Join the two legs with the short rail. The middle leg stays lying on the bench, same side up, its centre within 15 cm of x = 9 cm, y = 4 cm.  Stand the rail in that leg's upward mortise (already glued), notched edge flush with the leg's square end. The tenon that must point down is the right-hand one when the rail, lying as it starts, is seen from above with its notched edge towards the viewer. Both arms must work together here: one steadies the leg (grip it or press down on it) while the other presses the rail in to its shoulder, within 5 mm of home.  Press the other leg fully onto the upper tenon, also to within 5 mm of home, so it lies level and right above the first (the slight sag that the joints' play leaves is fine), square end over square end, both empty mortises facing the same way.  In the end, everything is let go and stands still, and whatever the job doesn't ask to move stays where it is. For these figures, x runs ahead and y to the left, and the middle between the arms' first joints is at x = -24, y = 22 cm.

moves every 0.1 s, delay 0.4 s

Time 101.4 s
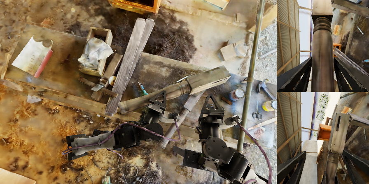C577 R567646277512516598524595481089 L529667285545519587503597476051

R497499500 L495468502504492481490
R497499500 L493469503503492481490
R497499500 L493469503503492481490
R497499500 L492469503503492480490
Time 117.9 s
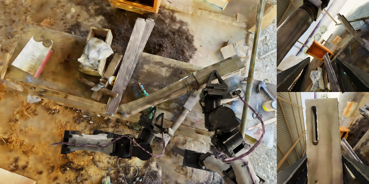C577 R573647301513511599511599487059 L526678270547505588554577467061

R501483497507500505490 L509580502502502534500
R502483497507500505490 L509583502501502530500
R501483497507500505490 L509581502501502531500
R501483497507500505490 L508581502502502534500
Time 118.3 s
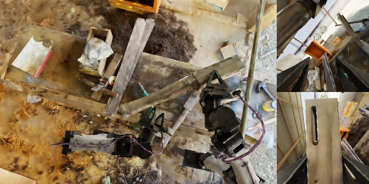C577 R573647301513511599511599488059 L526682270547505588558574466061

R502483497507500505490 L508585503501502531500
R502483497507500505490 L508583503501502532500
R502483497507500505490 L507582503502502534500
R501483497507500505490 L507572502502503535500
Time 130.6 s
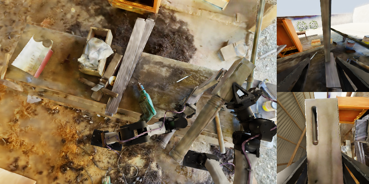C577 R594657295458485589502598518059 L582739293560512579579507439061

R504527511490500503490 L511508504497500503500
R504528512489501503490 L510507503497500503500
R504528512489501503490 L508508502497500504500
R505528512489501503490 L507508502497500504500
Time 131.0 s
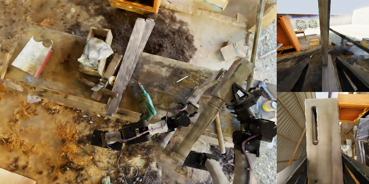C577 R593656294455483588502598519059 L586738294561513578579503439061

R505528512489501503490 L505509501498500504500
R505528512489501503490 L504509501498500505500
R505528512489501503490 L503510501498500505500
R505528512489501503490 L503509501498500505500
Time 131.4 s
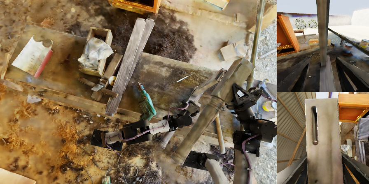C577 R593656294455483588502598520059 L588738295561513578579500439061

R505528512490501503490 L503508501499500505500
R504525511491501502490 L503508501499500505500
R503518508493500502490 L503508501499500505500
R502511505495501501490 L503508501499500505500
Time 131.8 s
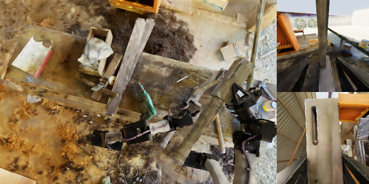C577 R593657294455483588501598519059 L589738295561513578579499438061

R502507504496500501490 L503508501499500505500
R501507504497500501490 L503508501499500505500
R501506503497500500490 L502507501499500505500
R501506503 L500506501499500504500
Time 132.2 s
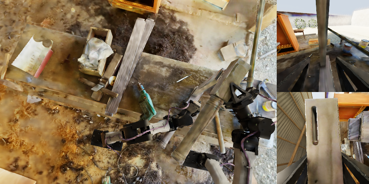C577 R594661296455488589500599514059 L589738295561513578579499438061

R501506503 L500504500
R501506503 L500502500
R500505503
R500506503
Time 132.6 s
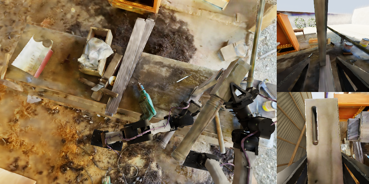C577 R594662296456488589500599513059 L589739295561515578579501438061

R500505503
R500505503
R500505503
R500505503
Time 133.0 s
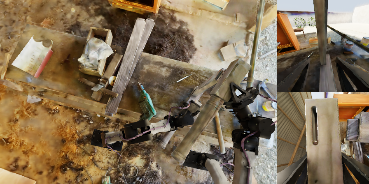C577 R594662296456488589500599513059 L589740295561516578579502438061

R500505503
R500504503
R500503502
hold
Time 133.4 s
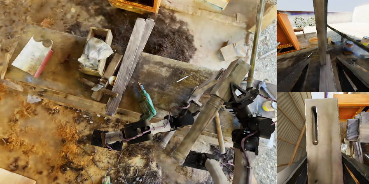C577 R594662296456489589499599513059 L589740295560517578579502438061

R499498499
R499497499
R499497499
R499497499
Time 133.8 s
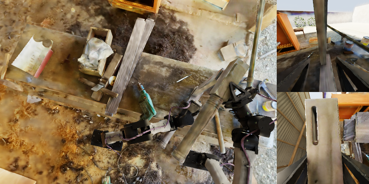C577 R595664297456491589499600510059 L589740295560517578579502438061

R499497499
R499497499
R499497499
R499497499
R499497499
R499497499
R499497499
R499497499
R499497499
R499497499
R499497499
R499497499
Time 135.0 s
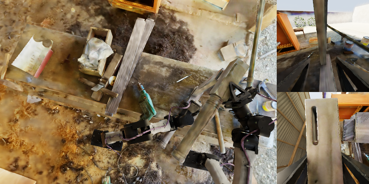C577 R595664297456491589499600510059 L589740295560517578579502438061

R500497499
R500497499
R500497499
R499497499
R500497499 L503501505
R500498499 L507502511
L512504519
L514509525
L510511520
L510512517500501503500
L511510513500502503500
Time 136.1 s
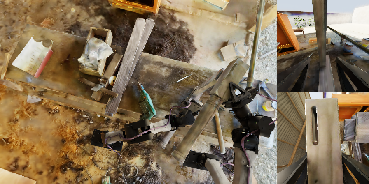C577 R594664297456491589500599510059 L591739296561515578579501439061

L512509512500502503500
L510509512500501503500
L507509511500501504500
L506509509500501504500
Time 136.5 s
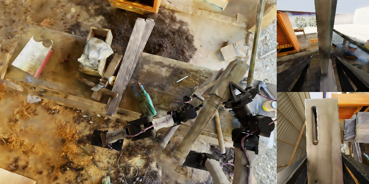C577 R594664297455491589500599510059 L595740304560515579580500440061

L505509508500501504500
L504509506500501503500
L502509504500501503500
L501508502500501503500
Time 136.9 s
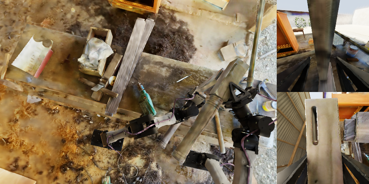C577 R594664297455491589500599510059 L598741307560515578579499439061

L501507501500501503495
L500506501501501503495
L500506501501501503492
L500507501501501503492
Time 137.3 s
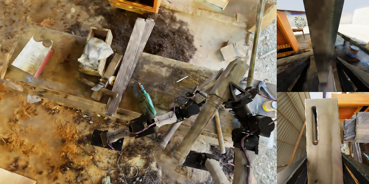C577 R594664297455491589500599510059 L599741309560515578579499439061

L500507501500500503492
L500507501500500503492
L500507502500500503492
L500506502500500502492
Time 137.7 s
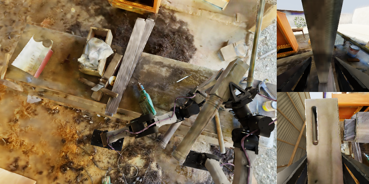C577 R594664297455491589500599510059 L599741309561516578579500439052

L500506501500500502492
L499507501500500502492
L500507501500500502492
L499507501500500502492
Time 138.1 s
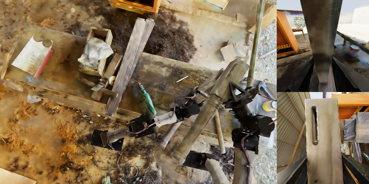C577 R594664297455491589500599510059 L600741309561516578579500439039

L499507501501500502492
L500507501501501502492
L500507501500501502495
L500507501500500502495
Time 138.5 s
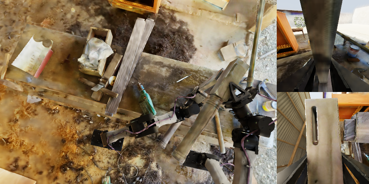C577 R594664297455491589500599510059 L600741309560516578579500439029

L500510501500500502506
L500512501
L500513501
L500513501
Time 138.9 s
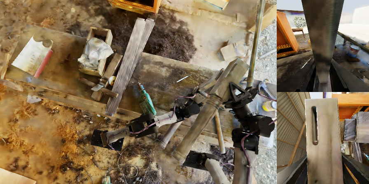C577 R594664297455491589500599510059 L600741309560516578579500439027

L500513501
L500513501
L500513501
L500513501
L499512501500501503500
L499513501500501504500
L499513501500501504500
L499513501500501503500
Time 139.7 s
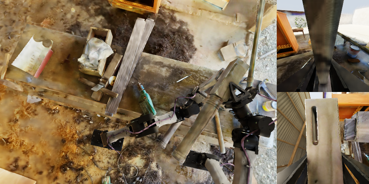C577 R594664297455491589500599510059 L600741309560515579579500439027

L499513501500501503500
R500503499 L499513501499501503500
R500506499500501501490 L499513501499501503500
R500510499 L499513501499501503500
R501512500 L499512501499501503500
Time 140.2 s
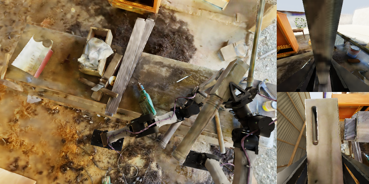C577 R594664297455491589500599510059 L600741309560514579579500439027

R501519502496501501490 L499513501499501503500
R502525505494502502490 L499512501499501503500
R503528505494502502490 L499513501499501503500
R503527505494502502490 L499513501499501503500
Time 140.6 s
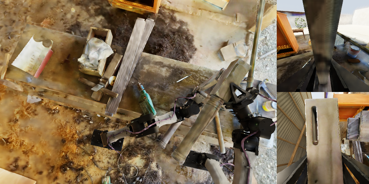C577 R594662295455488589500599513059 L600741309560514579579500439027

R503522506495502502490 L499513501499501503500
R503517506496502502490 L499513501499501503500
R503516505496502502490 L499513501499501503500
R503517505496502502490 L499513501499501503500
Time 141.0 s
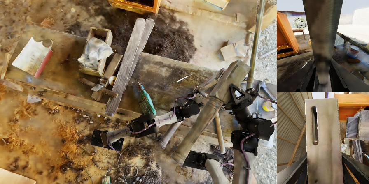C577 R594663295455488589500599513059 L600741309560514579579500439027

R503518506495502502490 L499513501499501503500
R503518506495502502490 L499513501499501503500
R503518506495502502490 L499513501499501503500
R503518506495502502490 L499513501499501503500
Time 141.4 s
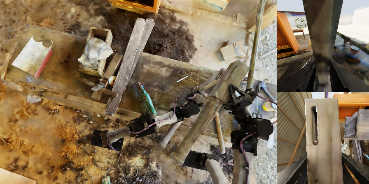C577 R594664295455488589500599513059 L600741309560514579579500439027

R503518506495502501490 L499513501499501503500
R503518506495502501490 L498512501499501503500
R503518506495502501490 L499513501499501503500
R503518506495502501490 L499513501499501503500
R503518506495502501490 L499512501499501503500
R503517505495502501490 L498513501499501503500
R502514504496502501490 L499513501499501503500
R501508503 L499513501499501503500
R500505502 L499513501499501503500
R500505501 L499513501499501503500
R499505501 L499513501499501503500
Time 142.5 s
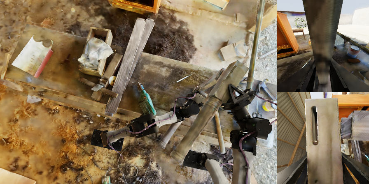C577 R595666296457490590499599511059 L600741309560514579579500439027

R499505501 L499513501499501503500
R499505501 L499513501499501503500
R499505500 L499513501499501503500
R499505500 L499513501499501503500
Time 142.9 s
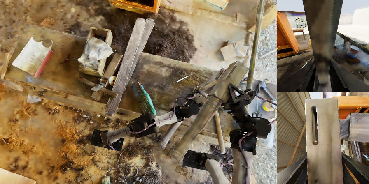C577 R595667296458490590499599510059 L600741309560514579579500439027

R499504500 L499513501499501503500
R499503500 L499513501499501503500
R499503500 L499512501499501503500
R499503500 L499513501499501503500
R499503500 L499512501499501503500
R499503500 L499512501499501503500
R499503500 L499513501499501503500
R499502500 L499513501499501503500
L499513501499501503500
L499513501499501503500
L498513501499501503500
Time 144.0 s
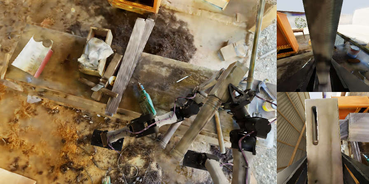C577 R595667296458491590499600510059 L600741309560514579579500439027

L499513501499501503500
R499505500500499500490 L498513501499501503500
R499509501499499500490 L499513501499501503500
R498510501 L499513501499501503500
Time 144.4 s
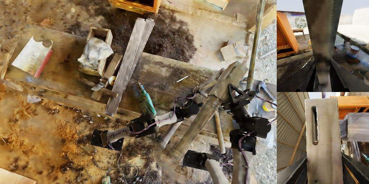C577 R595668296458491590499600509059 L600741309560514579579500439027

R498507500500498500490 L499513501499501503500
R498507500500498500490 L498513501499501503500
R498509500499498501490 L499513501499501503500
R498512501497498501490 L499513501499501503500
R498513501496498501490 L498513501499501503500
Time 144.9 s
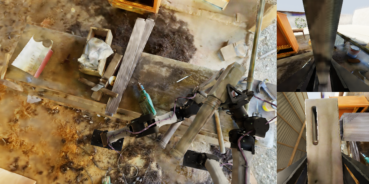C577 R596671296458493591498600507059 L600741309560514579579500439027

R498513501496498501490 L498513501499501503500
R498514502496498501490 L498513501499501503500
R498514502495498502490 L498513501499501503500
R498514502495498502490 L499513501499501503500
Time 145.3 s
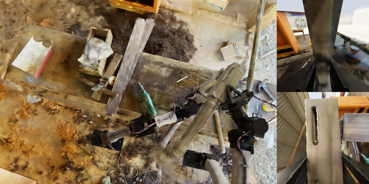C577 R595671296458491590499600509059 L600741309560514579579500439027

R498514502495498502490 L498513501499501503500
R498514502495498502490 L498512501499501503500
R498514503494498502490 L499512501499501503500
R498514503494498502490 L498513501499501503500
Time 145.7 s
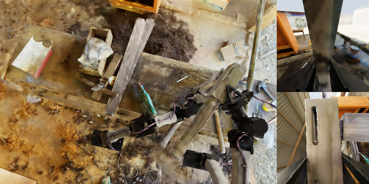C577 R595671296458491590499599510059 L600741309560514579579500439027

R498514503494498502490 L498513501499501503500
R498514503494498502490 L498513501499501503500
R498514503494498502490 L498513501499501503500
R498514503494498502490 L498513501499501503500
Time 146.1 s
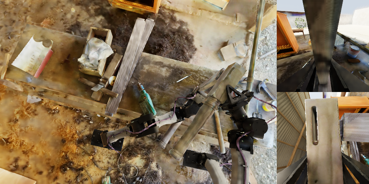C577 R595671296458490590499599510059 L600741309560514579579500439027

R498514503494498502490 L498513501499501503500
R498513503494498502490 L498513501499501503500
R499513503494498502490 L498513501499501503500
R499513503495498502490 L498513501499501503500
R499513503495498502490 L498513501499501503500
R499513503494498502490 L498513501499501503500
R499513503494498502490 L498513501499501503500
R499513503494498502490 L498513501499501503500
R499513503494498502490 L498513501499501503500
R499513503494499502490 L498513501499501503500
R499513503494498502490 L498512501499501503500
R499513503494499502490 L499513501499501503500
R499513503494499502490 L498513501499501503500
R499513503494498502490 L498512501499501503500
R499513503494498502490 L498512501499501503500
R497513503494498502490 L498513501499501503500
R495513504494497501490 L498513501499501503500
R493513504494497501490 L498513501499501503500
R491513505494496501490 L498513501499501503500
R488513505493495501490 L498513501499501503500
R487513506493495501490 L499513501499501504500
R485513506493494500490 L499513501499501504500
R485513505493493500490 L499513500499501504500
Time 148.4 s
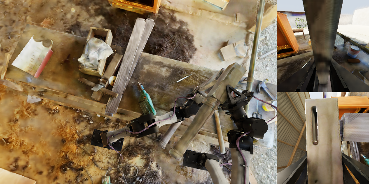C577 R595671296458490590499599511059 L600741309560514579579500439027

R486514505493494500490 L500512500500502504500
R488513504493494500490 L500512500500502505500
R490513505492495500490 L500513500500502505500
R493513505492496500490 L500512500500502505500
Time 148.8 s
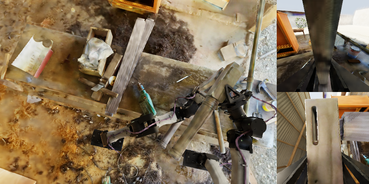C577 R594671296457490590499599511059 L599741309559514579580499440027

R496513507492498499490 L500512499500502505500
R500513509492499498490 L500513499500502505500
R503513510491501497490 L500512500500502505500
R506513512491502496490 L500513499500502505500
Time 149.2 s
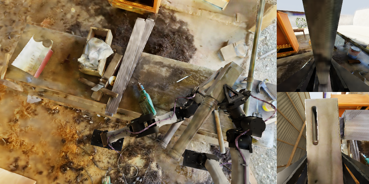C577 R593671297456491589500599510059 L599741309559514579580499440027

R509514512491504496490 L500512499500502505500
R512514513491505495490 L500513499500502505500
R513514513492506496490 L500513499500502505500
R514514514492507496490 L500513499500502505500
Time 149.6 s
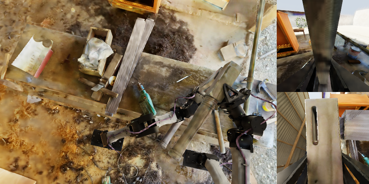C577 R592671297455493589502600509059 L599741309559514579580498441027

R514514512493507497490 L500512498500502505500
R514514512493507498490 L500513498500502506500
R514517511491507500490 L500513498500502506500
R514520511489507502490 L500513498500502506500
